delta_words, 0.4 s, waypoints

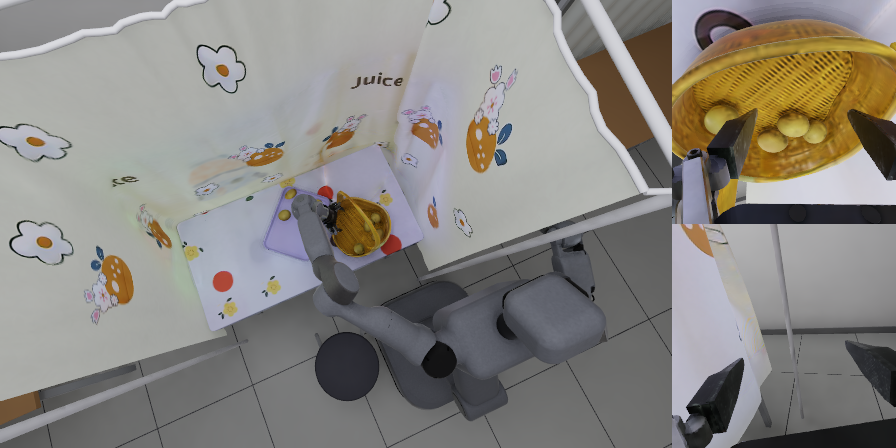R 598 1236 460, -61 26 75, 78 0 63, 88. L 9 1369 341, 43 90 8, 12 -14 98, 76. Camera 1470, -1 97 23, 100 1 0

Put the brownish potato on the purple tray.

L right 120 down 32 near 43 tipaway 3 cw 17 tipright 10 open 1
